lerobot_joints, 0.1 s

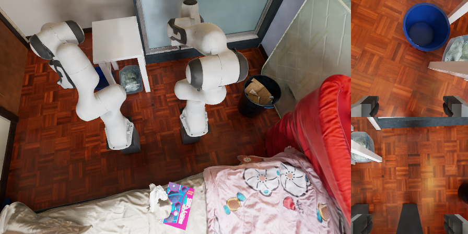R joints 0 -38 -1 -159 0 119 45, 324 -255 296, -3 1 -100, -1 -100 -1, 78. L joints 26 30 5 -135 -42 164 93, 403 518 4, 11 -11 -99, 38 -92 14, 71. Camera -542 -30 1188, 42 -7 -90, -18 -98 0
{"right_j1.pos": -0.2, "right_j2.pos": -38.4, "right_j3.pos": -0.7, "right_j4.pos": -159.2, "right_j5.pos": -0.3, "right_j6.pos": 119.3, "right_j7.pos": 45.1, "right_grip.pos": 100, "left_j1.pos": 25.7, "left_j2.pos": 30.1, "left_j3.pos": 4.9, "left_j4.pos": -135.2, "left_j5.pos": -41.8, "left_j6.pos": 163.5, "left_j7.pos": 92.6, "left_grip.pos": 91}

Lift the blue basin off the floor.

{"right_j1.pos": -0.2, "right_j2.pos": -38.4, "right_j3.pos": -0.7, "right_j4.pos": -159.2, "right_j5.pos": -0.3, "right_j6.pos": 119.3, "right_j7.pos": 45.1, "right_grip.pos": 100, "left_j1.pos": 31.2, "left_j2.pos": 40.3, "left_j3.pos": -1.3, "left_j4.pos": -126.5, "left_j5.pos": -50.3, "left_j6.pos": 166.1, "left_j7.pos": 93.4, "left_grip.pos": 92}
